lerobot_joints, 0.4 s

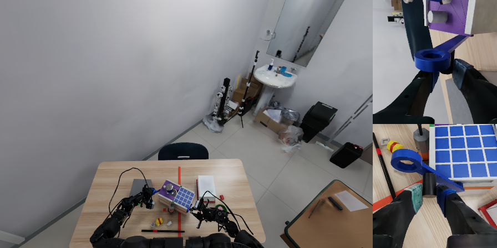R joints -2 55 -33 101 32 30 -9, 236 -84 153, 36 74 -56, 89 -45 -2, 15. L joints -29 -54 56 73 33 -1 -25, 361 166 155, 63 -61 -49, -44 24 -86, 16. Camera -86 -20 1222, 70 -3 -71, -3 -100 2
{"right_j1.pos": -2.1, "right_j2.pos": 54.8, "right_j3.pos": -33.3, "right_j4.pos": 101.0, "right_j5.pos": 32.0, "right_j6.pos": 29.8, "right_j7.pos": -9.3, "right_grip.pos": 16, "left_j1.pos": -29.4, "left_j2.pos": -53.6, "left_j3.pos": 56.3, "left_j4.pos": 72.7, "left_j5.pos": 33.5, "left_j6.pos": -0.8, "left_j7.pos": -25.4, "left_grip.pos": 17}

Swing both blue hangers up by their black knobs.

{"right_j1.pos": 10.2, "right_j2.pos": 55.9, "right_j3.pos": -36.5, "right_j4.pos": 92.6, "right_j5.pos": 36.7, "right_j6.pos": 36.2, "right_j7.pos": -9.1, "right_grip.pos": 10, "left_j1.pos": -39.3, "left_j2.pos": -44.7, "left_j3.pos": 57.3, "left_j4.pos": 63.1, "left_j5.pos": 35.4, "left_j6.pos": -6.1, "left_j7.pos": -29.6, "left_grip.pos": 1}
